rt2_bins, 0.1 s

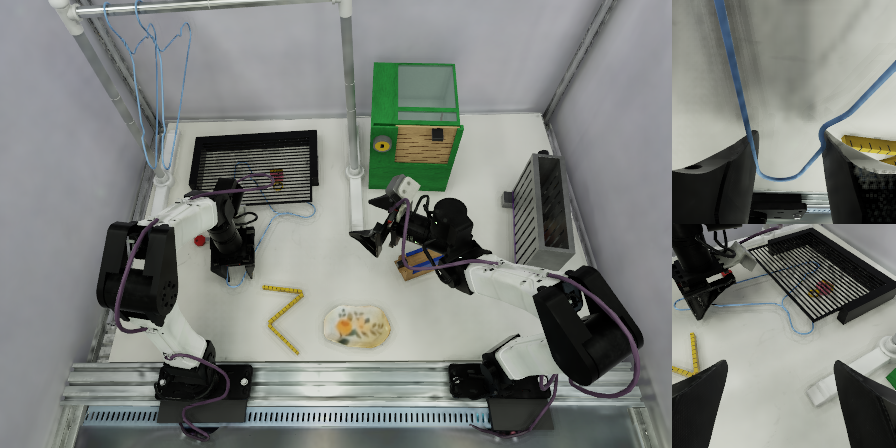R 298 -37 190, 48 87 -7, 87 -49 -1, 84. L 246 261 25, 0 0 -100, 11 -99 0, 51. Camera -174 -13 980, 50 4 -87, 0 -100 -4

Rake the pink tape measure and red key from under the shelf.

0 128 128 128 128 128 128 11 128 128 128 128 127 128 224
